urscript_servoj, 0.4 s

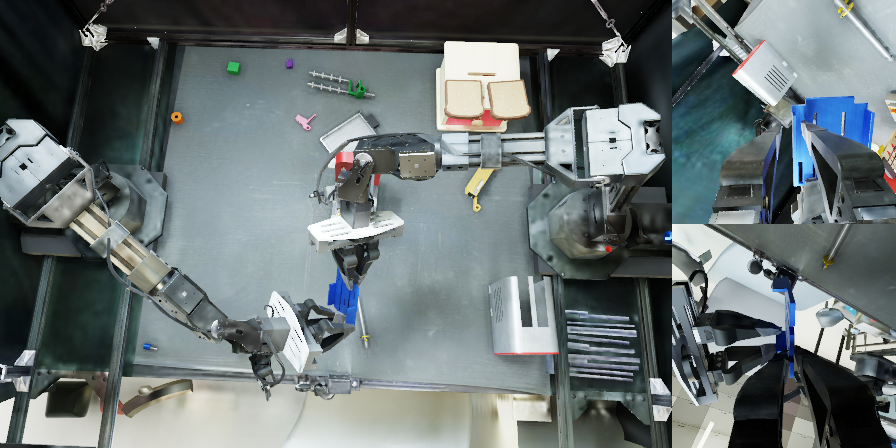R joints -2 18 -5 47 78 52, -152 -16 207, -70 5 -71, 30 -88 -37, 4. L joints -39 12 18 73 38 35, -216 -9 180, 8 -83 -55, 64 46 -62, 16. Camera -277 1 1035, 26 2 -97, 4 -100 -1
servoj([-0.0363, 0.3077, -0.0904, 0.8118, 1.3567, 0.9018]) # right
rq_move(239) # right
servoj([-0.6840, 0.2078, 0.3175, 1.2751, 0.6617, 0.6118]) # left
rq_move(187) # left

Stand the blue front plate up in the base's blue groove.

servoj([-0.0363, 0.3077, -0.0904, 0.8136, 1.3566, 0.9018]) # right
rq_move(255) # right
servoj([-0.7289, 0.1256, 0.3753, 1.2304, 0.7057, 0.6333]) # left
rq_move(183) # left
